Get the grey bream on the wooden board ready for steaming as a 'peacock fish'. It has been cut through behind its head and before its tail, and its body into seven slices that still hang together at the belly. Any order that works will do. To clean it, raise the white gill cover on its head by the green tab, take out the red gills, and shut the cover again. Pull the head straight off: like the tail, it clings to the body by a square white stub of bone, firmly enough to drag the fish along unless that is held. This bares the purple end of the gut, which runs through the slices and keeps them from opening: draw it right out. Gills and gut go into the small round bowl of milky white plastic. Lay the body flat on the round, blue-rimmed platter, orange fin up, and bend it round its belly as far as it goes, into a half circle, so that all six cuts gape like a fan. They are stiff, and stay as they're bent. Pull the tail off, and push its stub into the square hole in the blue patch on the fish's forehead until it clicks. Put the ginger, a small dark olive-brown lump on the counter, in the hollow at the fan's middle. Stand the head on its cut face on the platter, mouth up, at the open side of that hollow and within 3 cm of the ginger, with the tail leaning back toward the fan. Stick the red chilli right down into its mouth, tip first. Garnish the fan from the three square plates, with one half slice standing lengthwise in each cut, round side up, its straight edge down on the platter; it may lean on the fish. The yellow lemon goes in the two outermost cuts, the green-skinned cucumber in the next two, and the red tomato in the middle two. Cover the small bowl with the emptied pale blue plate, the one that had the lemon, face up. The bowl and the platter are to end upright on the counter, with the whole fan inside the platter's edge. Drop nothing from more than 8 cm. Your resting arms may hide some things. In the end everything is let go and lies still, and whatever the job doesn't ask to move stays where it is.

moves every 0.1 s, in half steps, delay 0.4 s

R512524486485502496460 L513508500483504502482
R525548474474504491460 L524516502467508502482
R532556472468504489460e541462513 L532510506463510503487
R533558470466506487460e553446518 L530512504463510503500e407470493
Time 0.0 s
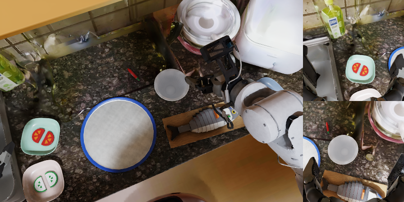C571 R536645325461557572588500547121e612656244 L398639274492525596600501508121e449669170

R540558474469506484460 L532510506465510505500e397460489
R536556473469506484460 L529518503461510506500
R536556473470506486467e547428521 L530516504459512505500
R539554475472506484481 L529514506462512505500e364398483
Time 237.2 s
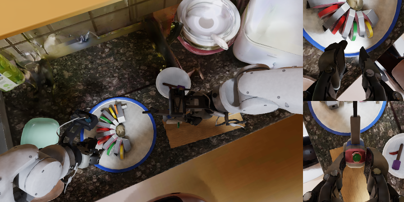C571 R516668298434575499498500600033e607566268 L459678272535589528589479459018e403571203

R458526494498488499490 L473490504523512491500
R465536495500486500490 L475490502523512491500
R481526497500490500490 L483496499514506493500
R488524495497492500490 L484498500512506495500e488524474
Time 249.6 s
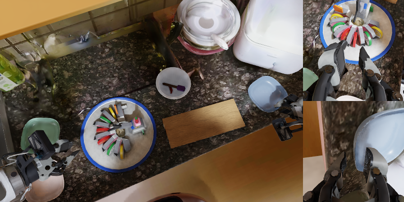C571 R615697312477591535450458575031e634574245 L444671273568550553562500421018e391588180

R498496499
R498492499
R495470496
R492448494
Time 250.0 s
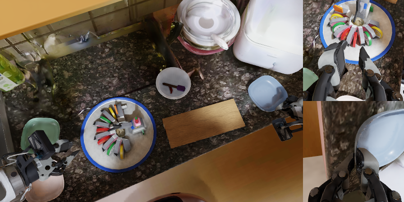C571 R615697312477591535450458575002e634574245 L444671273568550553562500421018e391588180

R488438493
R485436493
R472448493e471450488
R463458495e472458493
R445472494
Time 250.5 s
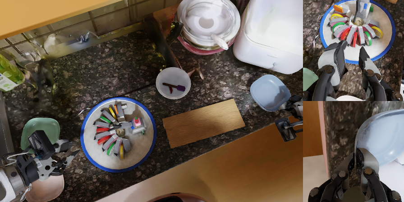C571 R615691310477591535450458576002e632569243 L444671273568550553562500421018e391588180

R435480493
R427482494
R424484494
R424484494e482486509
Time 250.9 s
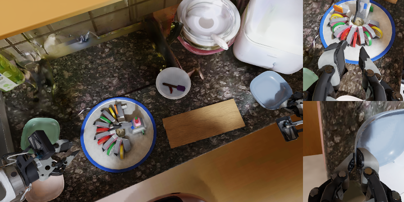C571 R609682309477591535450458576002e627560241 L444671273568550553562500421018e391588180

R423484493e480486512
R427486491
R425486490
R425486493
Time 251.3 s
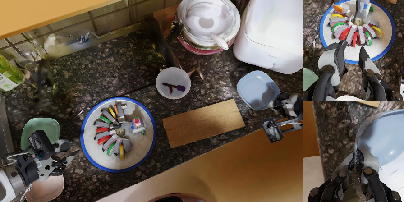C571 R596679308477591535450458576002e625558241 L444671273568550553562500421018e391588180

R424486491
R424486494
R424486497e480498527
R427484507e476498532
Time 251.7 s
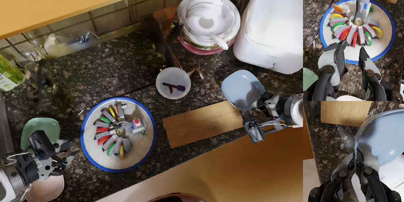C571 R582676307478591536450458576002e623557243 L444671273568550553562500421018e391588180

R429484511
R429486516
R431488518
R432492519
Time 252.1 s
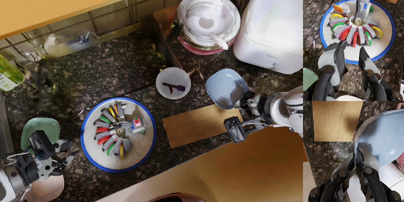C571 R568673307477591535450458576002e620557247 L444671273568550553562500421018e391588180

R432496519
R432498519
R432500519
R436502517
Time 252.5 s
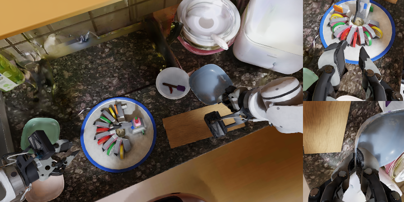C571 R554671310477591535450458576002e614557255 L444671273568550553562500421018e391588180

R444504514
R467504509e479510519
R474504507e486510517
R471504507
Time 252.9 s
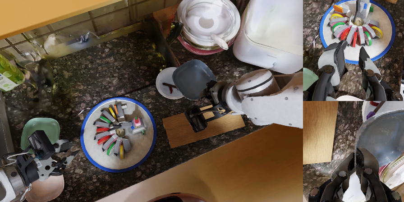C571 R541670314477591535450458576002e605558262 L444671273568550553562500421018e391588180

R476502506
R482502506
R482502506
R485500503
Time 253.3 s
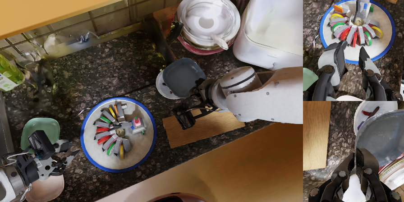C571 R534671316477591535450458576002e600559266 L444671273568550553562500421018e391588180

R486500504
R486502504
R486502504
R487500503
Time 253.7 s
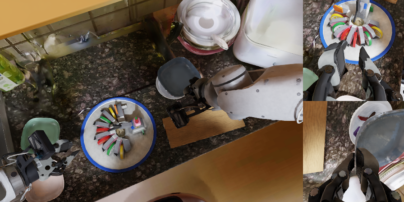C571 R530671317477591535450458575002e597560268 L444671273568550553562500421018e391588180

R486500504
R486500504
R490500502
R496500502
